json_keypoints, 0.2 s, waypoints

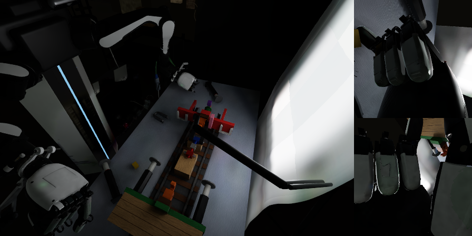R 357 -363 232, 20 0 -98, -97 -13 -20, 35, tips 39 98 68, 40 38 74, 23 74 8, 39 72 -5, 53 72 -17. L 271 516 14, 3 20 -98, 98 -19 0, 18, tips 29 -95 71, 31 -50 72, 20 -74 9, 32 -73 -5, 47 -73 -20. Camera 619 -317 679, -32 60 -73, 88 47 0
{"right": {"points": [332.4, -362.7, 349.6, 383.4, -359.5, 237.6, 330.2, -366.6, 226.6], "thumb": [38.9, 98.3, 68.4], "index": [39.9, 38.1, 73.7], "middle": [23.4, 73.7, 8.2], "ring": [38.7, 71.8, -4.9], "little": [52.8, 72.4, -16.6]}, "left": {"points": [266.9, 491.6, 131.0, 289.5, 512.1, 13.5, 252.5, 519.2, 13.6], "thumb": [28.9, -95.3, 71.5], "index": [30.9, -50.2, 72.3], "middle": [19.5, -73.9, 8.9], "ring": [32.0, -72.9, -4.8], "little": [47.4, -72.7, -19.8]}}

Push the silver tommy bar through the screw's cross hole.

{"right": {"points": [332.5, -362.8, 349.7, 386.3, -359.3, 238.3, 327.4, -367.1, 226.1], "thumb": [38.9, 97.5, 68.2], "index": [39.9, 38.2, 73.7], "middle": [23.3, 73.7, 8.2], "ring": [38.6, 71.8, -5.0], "little": [52.8, 72.4, -16.7]}, "left": {"points": [267.2, 491.8, 131.1, 280.8, 513.7, 13.5, 261.2, 517.5, 13.6], "little": [47.3, -72.7, -19.9]}}
